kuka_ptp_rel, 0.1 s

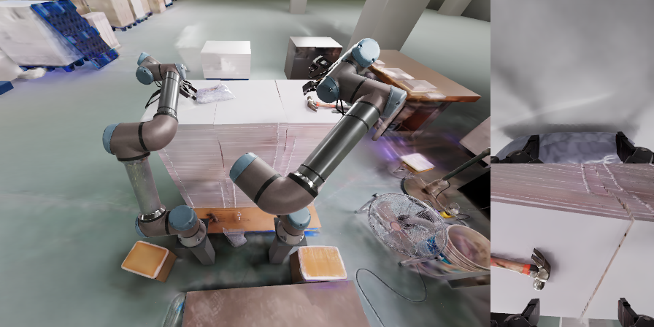R joints 40 -116 86 -86 -55 -48, 437 -347 186, 69 9 -72, -13 99 -1, 88. L joints 95 -64 51 -77 -139 90, 672 269 52, 7 -75 -65, 100 10 0, 88. Camera -340 -4 567, 66 -2 -75, -2 -100 1

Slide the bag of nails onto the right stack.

L: PTP_REL {A1 -0.47, A2 0.03, A3 0.11, A4 -0.44, A5 -0.01, A6 -0.37}
